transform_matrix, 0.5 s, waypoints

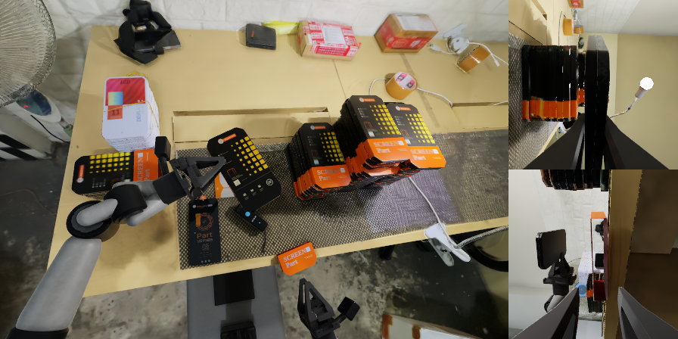R 150 -162 2, 97 21 9, 9 1 -100, 31. L 438 35 159, 42 -91 0, 1 1 100, 14. Camera 264 40 583, 34 -17 -93, -12 -98 14
right matrix: 0.206 0.091 0.974 0.150 -0.978 0.009 0.206 -0.162 0.010 -0.996 0.091 0.002; gripper: 0.031
left matrix: 0.906 0.006 0.423 0.438 0.423 0.007 -0.906 0.035 -0.008 1.000 0.004 0.159; gripper: 0.014

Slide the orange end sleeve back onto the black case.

right matrix: 0.197 0.091 0.976 0.186 -0.980 0.000 0.198 -0.155 0.018 -0.996 0.089 0.005; gripper: 0.032
left matrix: 0.906 0.006 0.423 0.438 0.423 0.007 -0.906 0.034 -0.008 1.000 0.004 0.159; gripper: 0.000
